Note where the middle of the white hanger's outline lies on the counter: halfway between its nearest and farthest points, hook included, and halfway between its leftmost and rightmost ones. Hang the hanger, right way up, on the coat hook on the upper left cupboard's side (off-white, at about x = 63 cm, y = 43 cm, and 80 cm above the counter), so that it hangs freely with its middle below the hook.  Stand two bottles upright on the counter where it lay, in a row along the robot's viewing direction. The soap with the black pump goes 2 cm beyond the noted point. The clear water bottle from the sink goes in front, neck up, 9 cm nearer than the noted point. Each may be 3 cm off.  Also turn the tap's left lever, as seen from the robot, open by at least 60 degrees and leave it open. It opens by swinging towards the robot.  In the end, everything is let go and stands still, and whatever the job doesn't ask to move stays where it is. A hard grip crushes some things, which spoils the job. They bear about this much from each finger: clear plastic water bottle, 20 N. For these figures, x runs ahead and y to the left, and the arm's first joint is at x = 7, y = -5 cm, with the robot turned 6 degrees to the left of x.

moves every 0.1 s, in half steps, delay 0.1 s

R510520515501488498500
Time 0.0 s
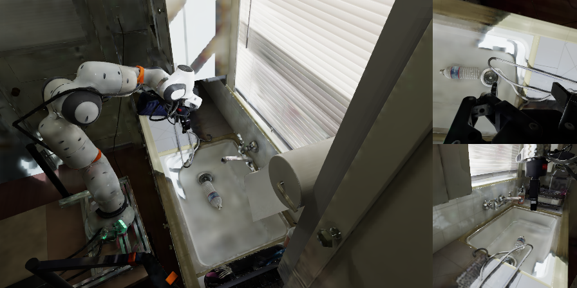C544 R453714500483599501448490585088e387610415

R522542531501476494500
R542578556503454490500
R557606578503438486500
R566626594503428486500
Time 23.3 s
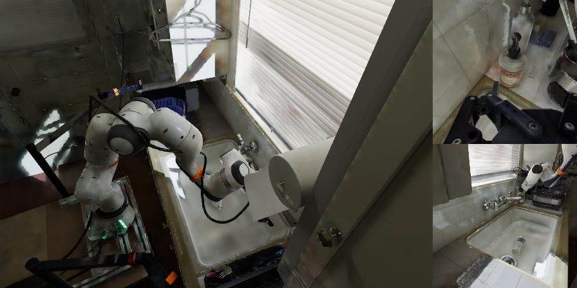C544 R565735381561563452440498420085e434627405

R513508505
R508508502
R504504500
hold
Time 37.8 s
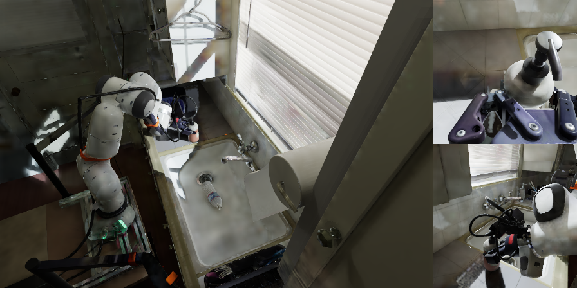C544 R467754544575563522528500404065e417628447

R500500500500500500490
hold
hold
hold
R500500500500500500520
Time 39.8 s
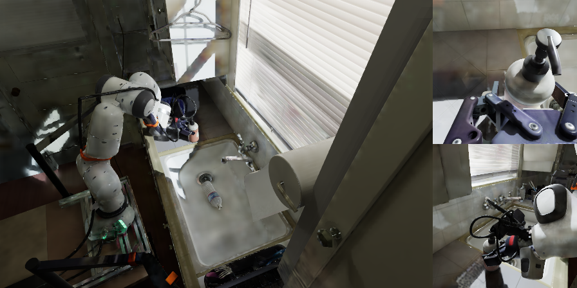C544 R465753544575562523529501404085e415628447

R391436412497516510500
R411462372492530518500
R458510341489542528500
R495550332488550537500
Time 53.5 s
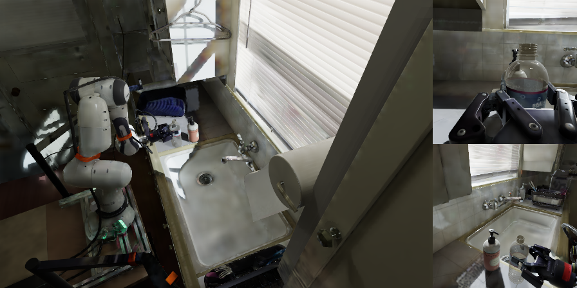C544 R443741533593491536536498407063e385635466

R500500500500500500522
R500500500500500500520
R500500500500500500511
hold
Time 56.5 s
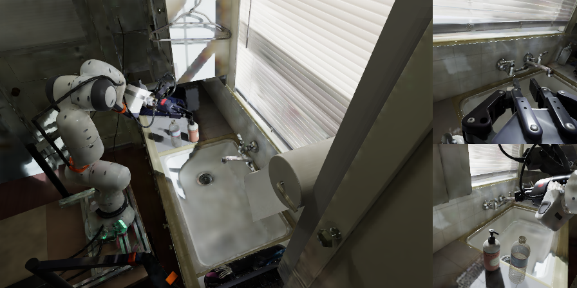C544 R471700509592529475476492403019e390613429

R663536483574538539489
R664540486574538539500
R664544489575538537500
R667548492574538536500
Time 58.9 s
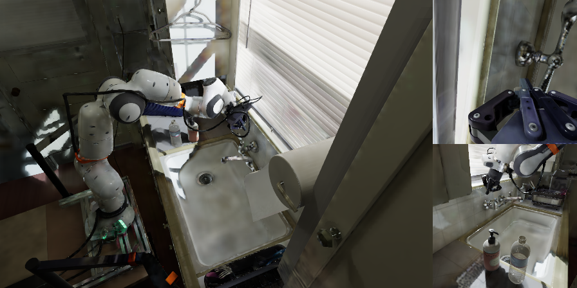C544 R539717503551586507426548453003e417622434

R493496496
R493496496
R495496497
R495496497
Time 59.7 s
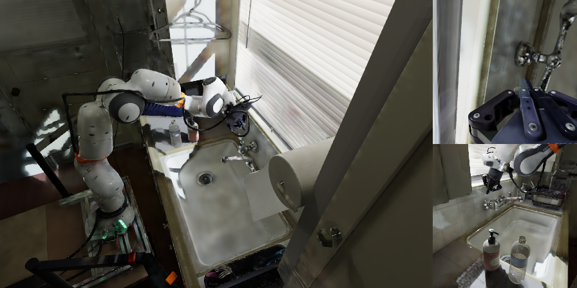C544 R538717503551586506426547453003e417621433

R497504498
hold
hold
hold
hold
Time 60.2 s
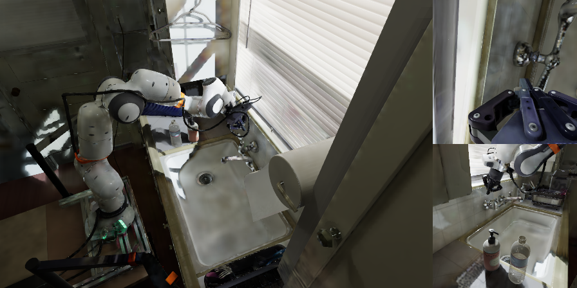C544 R538717502551586506426547453003e417621433

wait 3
R504520500
R508540498
R511558497
R517572498
R507564499
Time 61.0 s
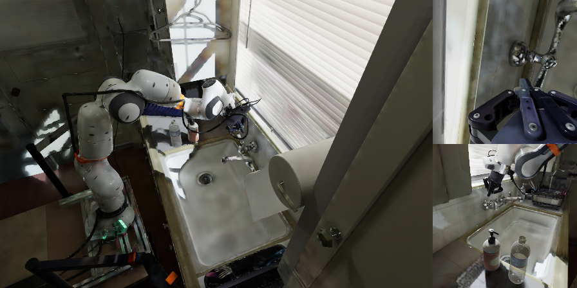C544 R536721502550587506425546452003e417622433

R496552500
R482532499
R464530494
R452530487
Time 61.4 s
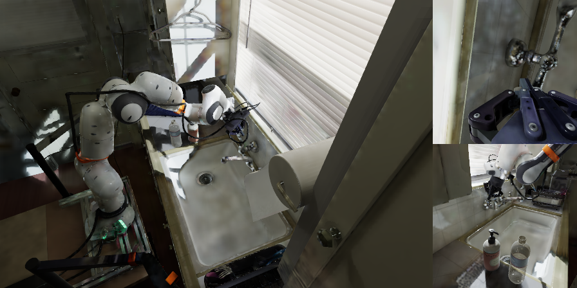C544 R536726502551586507427548451003e418623434

R444530480
R442532472
R443532466
R450530458
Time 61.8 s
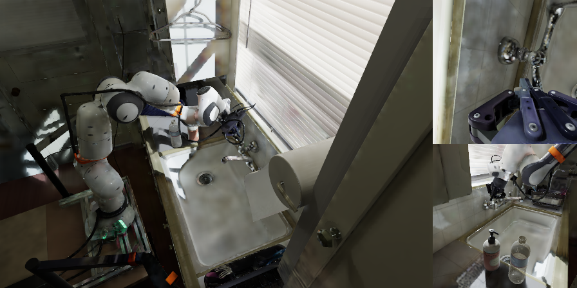C544 R530727499552585508427548451003e415620432

R453530453
R464530462
R473526471
R485520482
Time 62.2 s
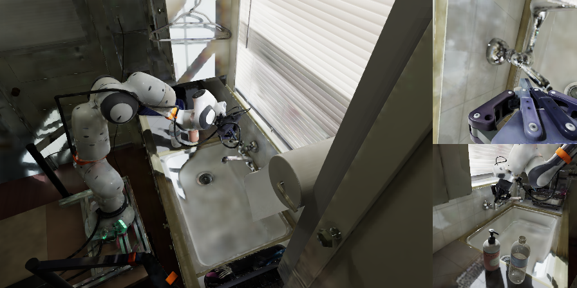C544 R526728495551586507427548451003e413619430

R494512490
R500504491
R504502493
R503500495
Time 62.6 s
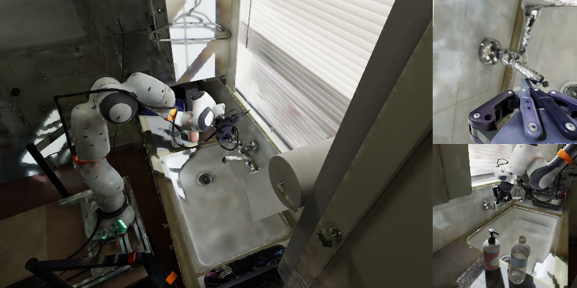C544 R524730494550586507426547452003e412618429

R503500495
hold
hold
hold
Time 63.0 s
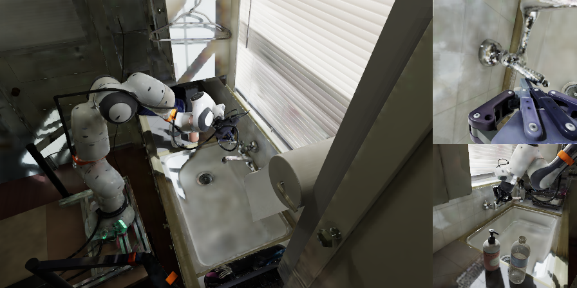C544 R524731494551586507426548453003e412618429

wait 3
R497480510
R490462517
R470438520
R448422519
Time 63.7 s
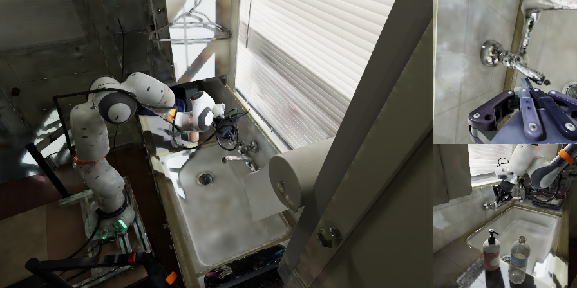C544 R524727494552585507426549453003e410617427

R426414514
R411412508
R412424501498500503540
R420436496498500503540
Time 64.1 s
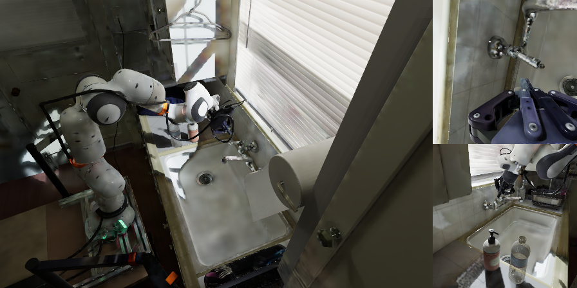C544 R516715496552585507427549453005e403614421

R442460497498500503540
R463480497498500503540
R477494501498500503540
R485502506498500503540
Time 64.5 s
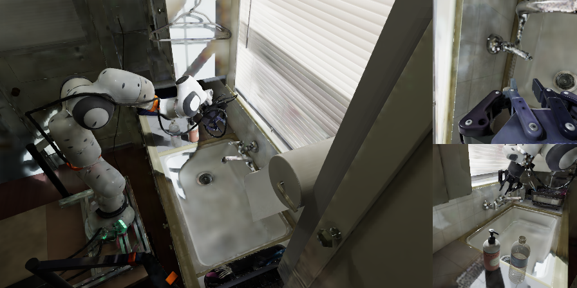C544 R510710495552585508427549453042e398611415

R489502508496500503540
R491500509497500501537
R492500510499500502528
R496498507499500502519
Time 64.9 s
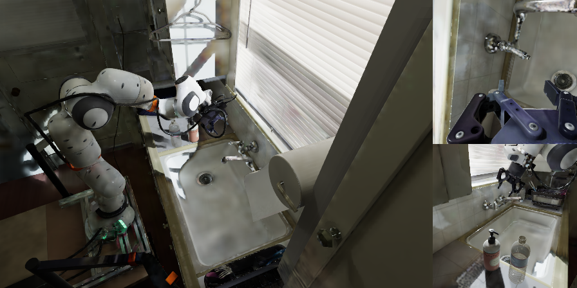C544 R508710495551586507426548452073e397611415

R501496503500502500510
R503496502
R506496501
R504496500
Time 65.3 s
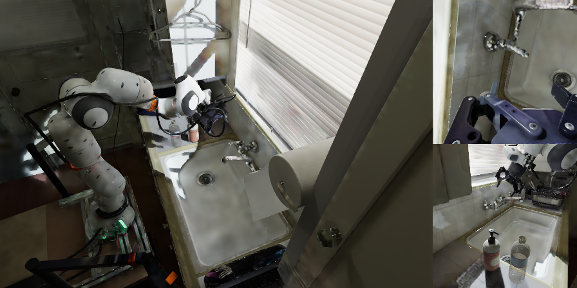C544 R508710496551586507426547452088e397611415

R505498498
hold
hold
hold
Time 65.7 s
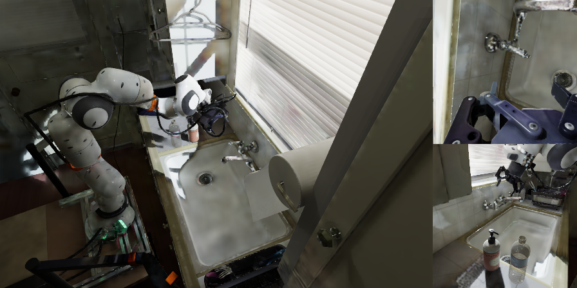C544 R508710495551586507426548453088e397611415

hold
hold
hold
hold
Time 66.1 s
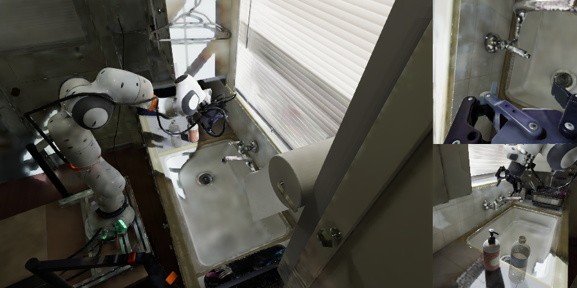C544 R508710495551586507426548453088e397611415

hold
hold
hold
hold
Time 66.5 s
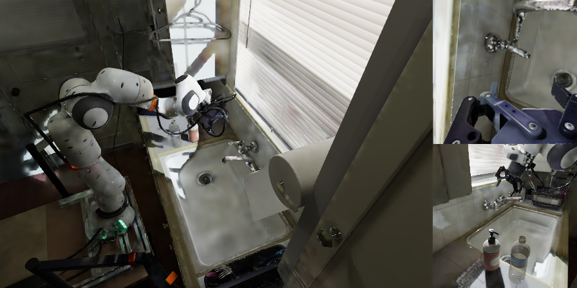C544 R508710495551586507426548453088e397611415

hold
hold
hold
hold
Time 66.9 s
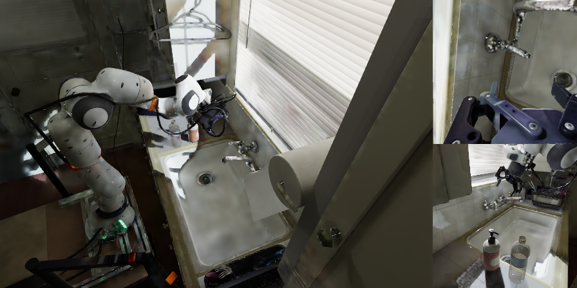C544 R508710495551586507426548453088e397611415

done
